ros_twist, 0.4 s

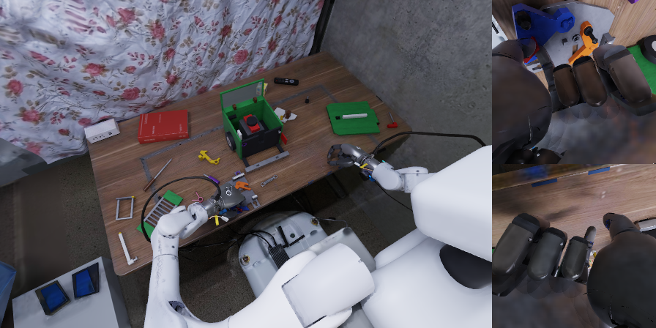R 369 -241 48, 30 40 -86, -78 63 3, 17, tips -59 -148 230, -59 -174 228, -25 -142 141, -5 -144 132, 11 -151 128. L 351 217 34, 5 -8 -100, 65 -76 9, 2, tips -63 158 210, -65 171 215, -35 149 126, -22 154 116, -3 163 109. Camera 30 341 963, 46 -23 -86, -45 -89 0

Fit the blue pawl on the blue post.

right_twist: {linear: {x: 0.000, y: 0.000, z: 0.000}, angular: {x: 0.00, y: 0.00, z: 0.00}}
right_gripper: {position: 0.019}
right_thumb: {thumb_x: 0.000, thumb_y: 0.000, thumb_z: 0.000}
right_index: {index_x: 0.000, index_y: 0.000, index_z: 0.000}
right_middle: {middle_x: 0.000, middle_y: 0.000, middle_z: 0.000}
right_ring: {ring_x: 0.000, ring_y: 0.000, ring_z: 0.000}
right_little: {little_x: 0.000, little_y: 0.000, little_z: 0.000}
left_twist: {linear: {x: 0.011, y: -0.028, z: 0.000}, angular: {x: 0.00, y: -0.01, z: 0.63}}
left_gripper: {position: 0.000}
left_thumb: {thumb_x: 0.000, thumb_y: 0.000, thumb_z: 0.000}
left_index: {index_x: 0.000, index_y: 0.000, index_z: 0.000}
left_middle: {middle_x: 0.000, middle_y: 0.000, middle_z: 0.000}
left_ring: {ring_x: 0.000, ring_y: 0.000, ring_z: 0.000}
left_little: {little_x: 0.000, little_y: 0.000, little_z: 0.000}
